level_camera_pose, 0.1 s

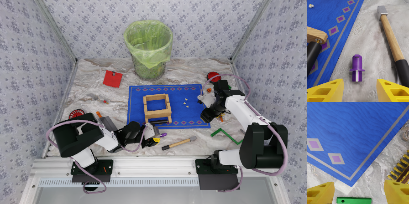R 294 770 368, -5 99 16, 79 -6 62, 56. L 14 813 263, 85 47 22, 25 0 -97, 35. Camera 853, -1 87 50, 100 1 0
R574692342495599516579494562056 L503703316585547522525500403035

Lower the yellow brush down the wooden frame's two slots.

R581692348493597522591497542057
